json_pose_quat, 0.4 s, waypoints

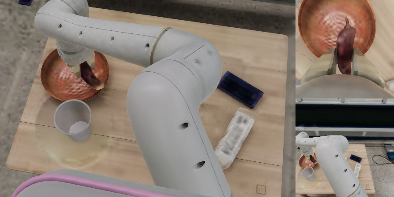R 621 321 100, 0 1 -100, 70 -71 0, 35. Camera 131 43 1068, 40 7 -91, 17 -98 0
{"arm": {"position": [0.621, 0.321, 0.100], "rotation": [0.002, -0.926, -0.378, -0.002], "gripper": 0.035}}

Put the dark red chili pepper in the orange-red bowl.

{"arm": {"position": [0.634, 0.369, 0.051], "rotation": [0.000, -0.925, -0.381, 0.000], "gripper": 0.000}}
